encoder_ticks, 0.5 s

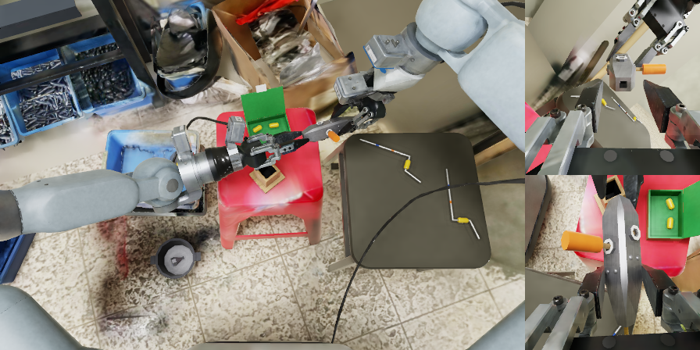R joints 58 48 -89 80 50 -11 -82, 489 -139 573, -14 41 -90, 95 30 -1, 35. L joints 134 45 -70 -110 -136 -19 37, 465 -65 570, 31 -95 1, -67 -21 71, 41. Camera 154 3 1285, 31 1 -95, 0 -100 -1
2713,2594,1035,2954,2620,1924,1114,35,3578,2557,1256,797,498,1827,2474,41

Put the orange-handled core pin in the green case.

2713,2594,1035,2954,2620,1924,1114,0,3594,2595,1233,812,479,1815,2458,42
